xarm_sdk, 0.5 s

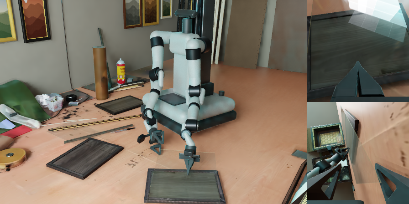R 377 270 54, 21 90 -37, -8 -36 -93, 89. L 392 529 35, 44 41 -80, 68 -74 0, 0. Camera 1256 1504 883, -52 -78 -34, -83 56 0
right.set_servo_cartesian([376.6, 269.9, 53.6, -111.8, -0.3, -13.3])
right.set_gripper_position(839)
left.set_servo_cartesian([392.2, 529.3, 35.2, -179.9, -37.3, 42.5])
left.set_gripper_position(0)

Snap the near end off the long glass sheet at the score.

right.set_servo_cartesian([375.9, 283.2, 55.9, -111.6, -0.2, -14.0])
left.set_servo_cartesian([392.6, 530.0, 28.9, -180.0, -37.2, 42.7])
